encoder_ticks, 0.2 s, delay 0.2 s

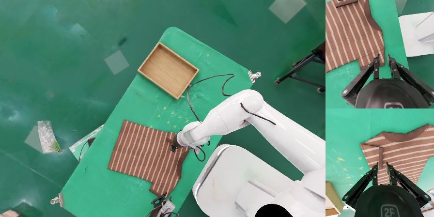R joints 91 -75 -84 76 -118 -69 -36, 360 -39 40, 5 19 -98, -14 97 18, 27. L joints -90 33 105 -68 51 46 24, 233 217 35, -7 -49 -87, -99 14 0, 26. Camera 443 -52 1244, 6 -9 -99, -83 -55 0
3088,1190,1096,2918,703,1265,1642,27,1029,2428,3241,1272,2633,2574,2319,26

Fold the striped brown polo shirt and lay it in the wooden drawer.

3066,1186,1090,2898,687,1292,1629,23,1057,2448,3229,1309,2618,2571,2347,22
